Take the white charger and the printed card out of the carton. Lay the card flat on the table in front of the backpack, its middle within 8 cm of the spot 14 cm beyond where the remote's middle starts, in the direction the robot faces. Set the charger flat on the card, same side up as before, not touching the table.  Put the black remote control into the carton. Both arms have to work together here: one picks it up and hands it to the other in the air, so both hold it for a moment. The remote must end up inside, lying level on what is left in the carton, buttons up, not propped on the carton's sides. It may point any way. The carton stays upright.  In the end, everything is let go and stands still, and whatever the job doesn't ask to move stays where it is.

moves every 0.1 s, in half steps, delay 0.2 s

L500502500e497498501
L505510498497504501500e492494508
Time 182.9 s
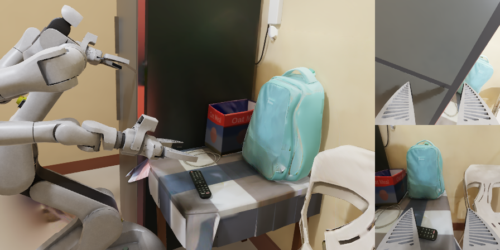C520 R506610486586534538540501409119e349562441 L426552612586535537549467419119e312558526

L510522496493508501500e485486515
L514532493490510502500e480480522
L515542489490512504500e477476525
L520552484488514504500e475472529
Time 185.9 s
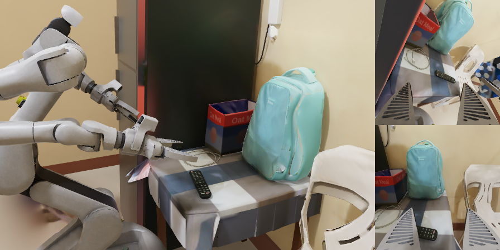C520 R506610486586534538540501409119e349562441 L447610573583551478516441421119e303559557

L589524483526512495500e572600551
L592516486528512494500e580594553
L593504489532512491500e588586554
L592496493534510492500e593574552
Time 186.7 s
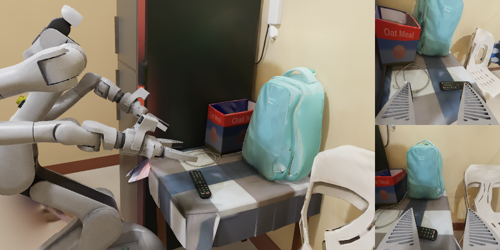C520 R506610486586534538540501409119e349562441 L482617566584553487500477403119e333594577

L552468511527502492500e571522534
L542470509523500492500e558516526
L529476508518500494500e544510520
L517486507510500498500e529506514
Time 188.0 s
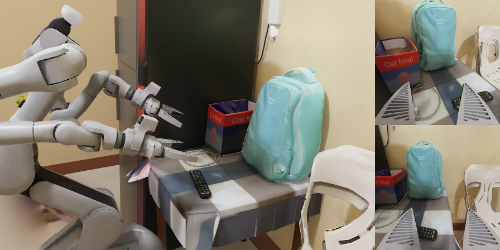C520 R506610486586534538540501409119e349562441 L497608568588548500498503400119e354601586

L576482577494476489500e555520488
L607470607489464485500e585526483
L624460625484456480500e610524481
L631456628481454479500e626518478
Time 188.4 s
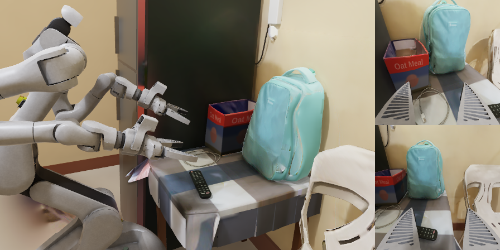C520 R506610486586534538540501409119e349562441 L507608580589545511512501401119e362604584

L629458618475454481500e637506477
L620460597472456484500e646494476
L609464571472460489500e642480476
L595468542473466493500e630470478
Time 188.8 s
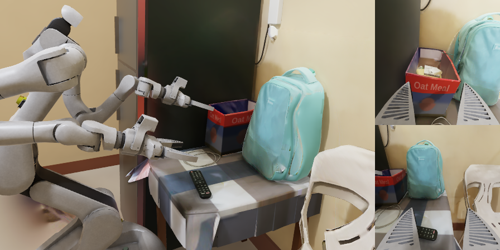C520 R506610486586534538540501409119e349562441 L531602607585538535543485411119e385606580

L579472518476474496500e610466481
L559476503482482497500e582470484
L539482495488490497500e548480489
L518490494494496498500e522490494
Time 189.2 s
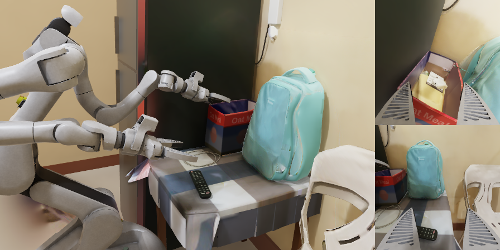C520 R506610486586534538540501409119e349562441 L548599616577543547562470427119e408602576

L506494496
L502496496
hold
hold
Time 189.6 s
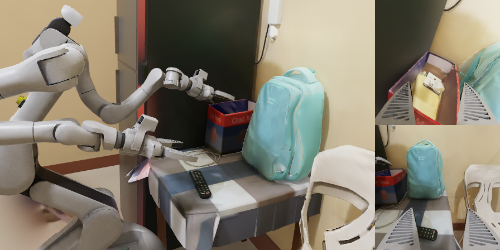C520 R506610486586534538540501409119e349562441 L551597615576544548564467430119e414599575

hold
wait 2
L500500500500500500466
L500500500500500500466
L500500500500500500486
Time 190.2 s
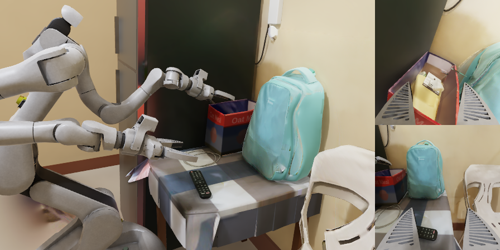C520 R506610486586534538540501409119e349562441 L551597615576544548564467431109e414599575

hold
hold
hold
hold
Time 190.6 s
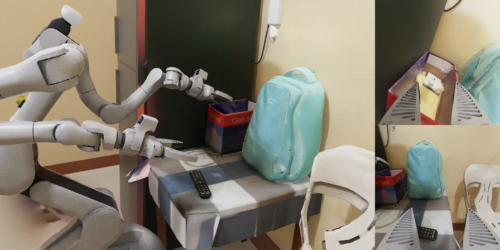C520 R506610486586534538540501409119e349562441 L551597615576544548564467431083e414599575

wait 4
L504502502e502498501
L512508507499500502500e508494506
L525518513498500504500e518488509
L537526520496500505500e526482515
L546532525496500505500e534476518
L555536529495500507500e541470521
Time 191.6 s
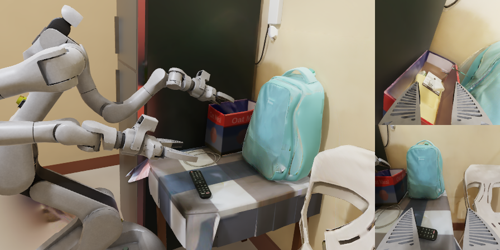C520 R506610486586534538540501409119e349562441 L555600616575546548565467431083e417598576

L556540536496498509500e546462525
L558538537494498508500e549458527
L557538539494498508500e549452529
L555538540494498508500e549448529
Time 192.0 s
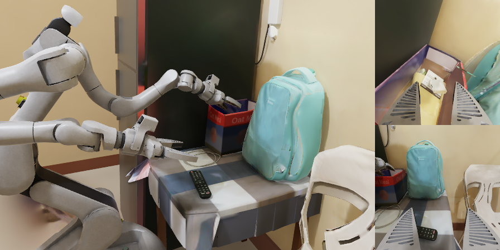C520 R506610486586534538540501409119e349562441 L565609622572552546567468433083e425591580

L551538538492500508500e549444529
L547534533491500507500e547440528
L541532526491498507500e546436525
L535526521491498507500e542434524
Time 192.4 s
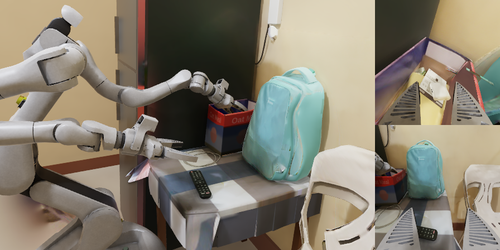C520 R506610486586534538540501409119e349562441 L576619629568559544569469435083e435581586

L528522516491500507500e537434522
L522518509493502506500e531438519
L518514499491502505500e527442518
L513512499491500505500e522444515
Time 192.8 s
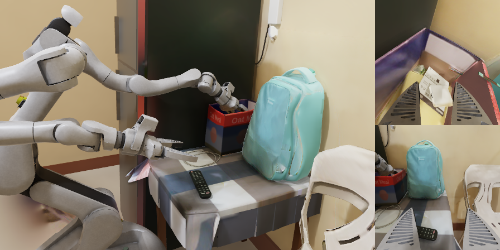C520 R506610486586534538540501409119e349562441 L582626633564566540571468438083e442568590

L510508496494500504500e519450512
L510502487495502502500e513462510
L506502492e507474509
L503500497e504486506
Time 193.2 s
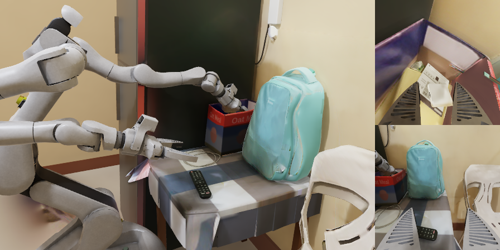C520 R506610486586534538540501409119e349562441 L584629632562570536572468439083e447558593

L498502504e500496504
hold
hold
hold
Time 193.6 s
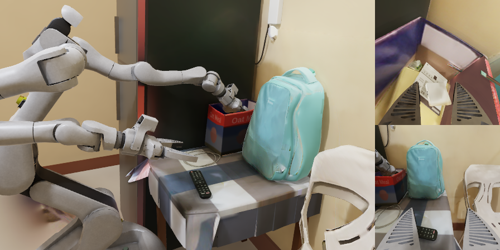C520 R506610486586534538540501409119e349562441 L585629631562570535572467439083e448555594

hold
L500510500e499502502
L504522502500500496500e495514496
L508522492502502494500e494520493
L501518498e494514498
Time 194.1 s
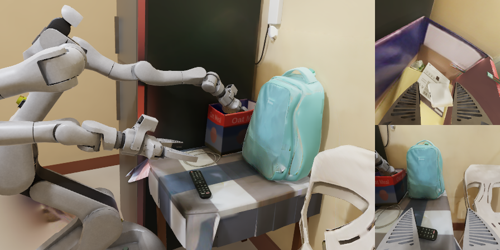C520 R506610486586534538540501409119e349562441 L584631632562570535572467440083e448555594

L501506498
L498506495
L498506495
L498506495
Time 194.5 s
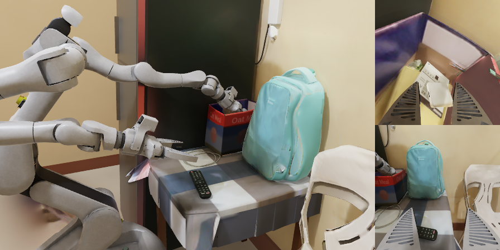C520 R506610486586534538540501409119e349562441 L585632632563568536572466439083e447557593

L498506495
L498506495
L500506496
L499504497
L499504497
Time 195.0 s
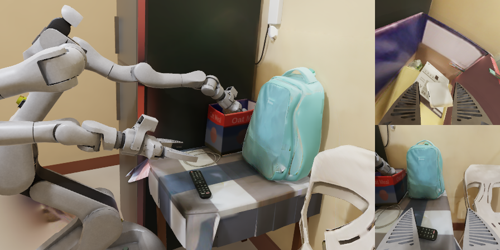C520 R506610486586534538540501409119e349562441 L585632632563568536571466439083e447557593

L499504497
L499504497
L486506498496496505500e497504501
L458506496488488514500e501494503
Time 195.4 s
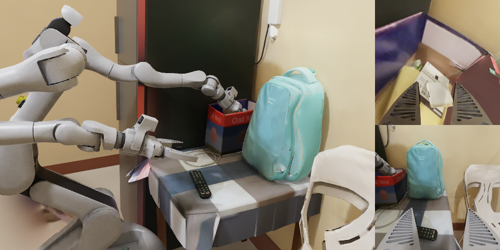C520 R506610486586534538540501409119e349562441 L585632632563568536571466439084e448556593

L435508490483482525500e504482506
L441506495488486523500e507480505
L472504489495496513500e504490502
L458508491493492517500e504488502
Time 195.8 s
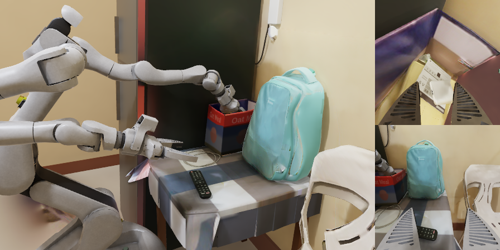C520 R506610486586534538540501409119e349562441 L579632631555576535578468447083e448555594

L485502485499500508500
L497504503
L497502507
L498502506
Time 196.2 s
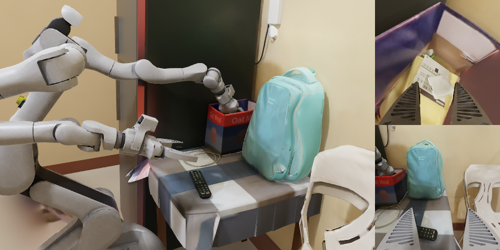C520 R506610486586534538540501409119e349562441 L575633629549580534581472449083e449553593

L498502506
L498502506
L498502506
L501498507503504499500e496510500
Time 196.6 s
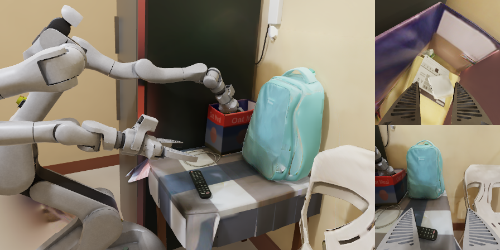C520 R506610486586534538540501409119e349562441 L575633629549580534581472449083e449553594

L511488505511516500500e497506501
L517482501518530503500e502496501
L518478494523538507500e504490502
L508482490523542512500e504486502
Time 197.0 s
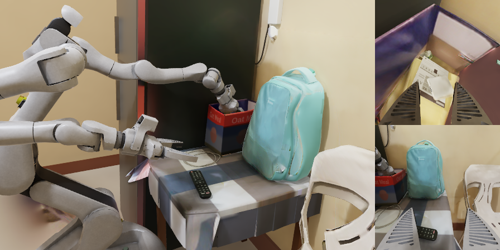C520 R506610486586534538540501409119e349562441 L576632629551579534577475441083e448553594

L495490487519542517500e504486502
L479498493514534519500e504486502
L476502490508526516500e501490503
L481500494506516511500e500496504
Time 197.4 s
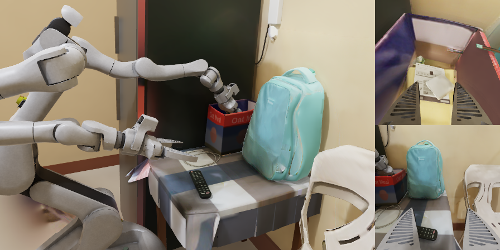C520 R506610486586534538540501409119e349562441 L575631628552579531558493419083e449551594

L492496503503504503500e498500504
L500496504
L500498504
L503496503
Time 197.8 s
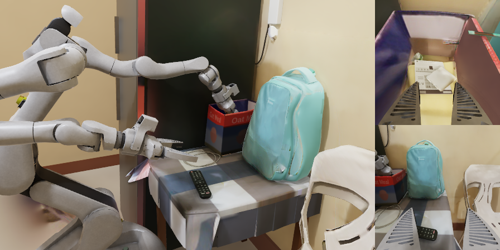C520 R506610486586534538540501409119e349562441 L572632627550582529550500414083e449549594

L504496502
L504496502
L504494502
L503496503
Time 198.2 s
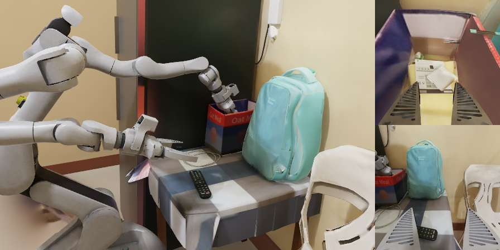C520 R506610486586534538540501409119e349562441 L572632627549582529551500414083e449549594

hold
L500502500500500500519
L503498499500500500519
L501498498500500500510
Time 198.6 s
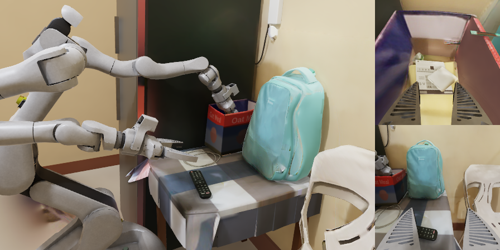C520 R506610486586534538540501409119e349562441 L572632628550582529551500414088e449549594

Le498506499
hold
L496504498
L497504501
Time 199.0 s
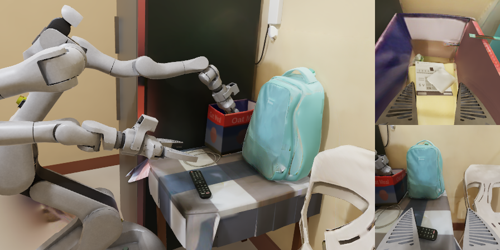C520 R506610486586534538540501409119e349562441 L573631628550581529551500414102e449549594

hold
L501496503
L504496502
hold
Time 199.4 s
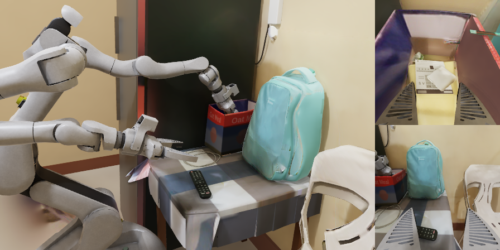C520 R506610486586534538540501409119e349562441 L572632627550582529551500414102e450549594

Le498506499
Le498508499
L502498494
hold
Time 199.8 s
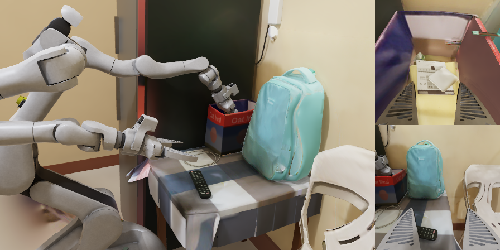C520 R506610486586534538540501409119e349562441 L572632628549582529551500414102e450549594

L496504498
L498504499
hold
L501496503
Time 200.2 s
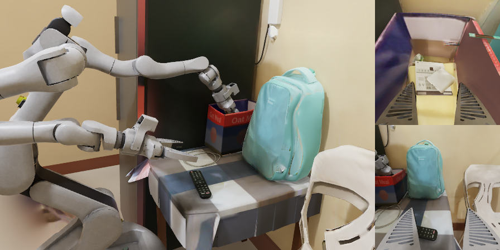C520 R506610486586534538540501409119e349562441 L572631627550582529551500414102e450549594

hold
hold
L498504499
hold
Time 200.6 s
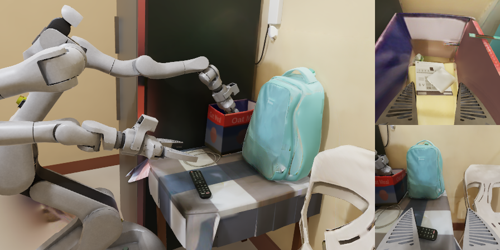C520 R506610486586534538540501409119e349562441 L572631627550581529551500414102e450549594

hold
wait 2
L517506507503504493500e494518498
L545522512509512482500e488538497
L545532512510516480500e487538499
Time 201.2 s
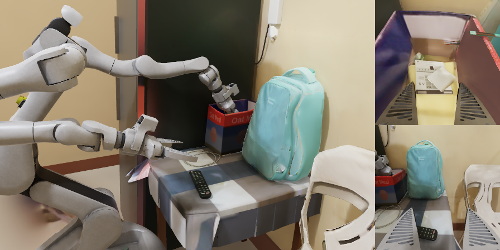C520 R506610486586534538540501409119e349562441 L572632627550582529551500414102e450549594

L519524501506510492500e491522501
L500512506
hold
hold
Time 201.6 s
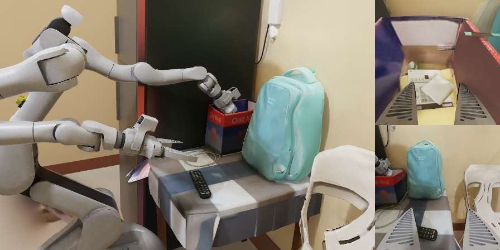C520 R506610486586534538540501409119e349562441 L579635629560574529543500410102e448555594

hold
L500500500498498499460
L500500500498498499460
L500500500500500500460
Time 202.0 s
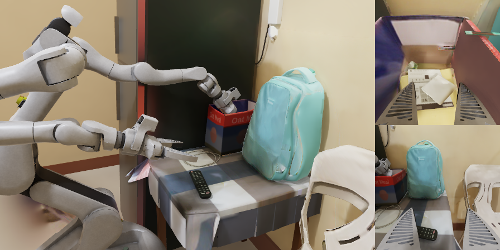C520 R506610486586534538540501409119e349562441 L579635629560574529543500410102e448555594

L500500500500500500460
L500500500500500500460
hold
hold
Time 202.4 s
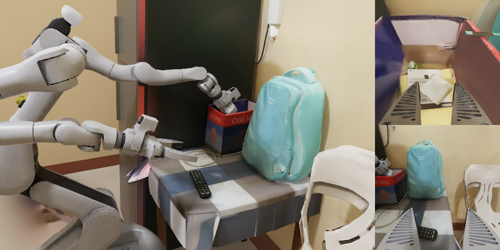C520 R506610486586534538540501409119e349562441 L579635629560574529543500410082e447556594

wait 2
Le500500500
L502496501e498504499
L505492504502500496490e496512498
L509486499502500494490e491524496
L499490513504498495490e487532495
L500486506504500495490e486538492
L499482502505500493490e482542491
